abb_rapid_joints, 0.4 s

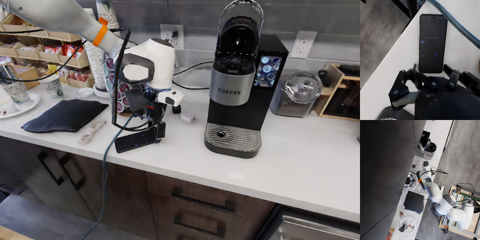R joints 3 49 -40 -100 40 125 -7, 520 -317 7, -12 13 -98, 75 66 0, 88. Camera 64 -572 472, 76 24 -60, 31 -95 0
MoveAbsJ [2.7,48.9,-39.5,-99.8,40.3,124.6,-7.5], vmax, fine, tool0;
g_MoveTo 88.1;

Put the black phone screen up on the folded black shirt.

MoveAbsJ [2.7,48.9,-39.6,-99.4,40.2,124.3,-7.3], vmax, fine, tool0;
g_MoveTo 88.8;
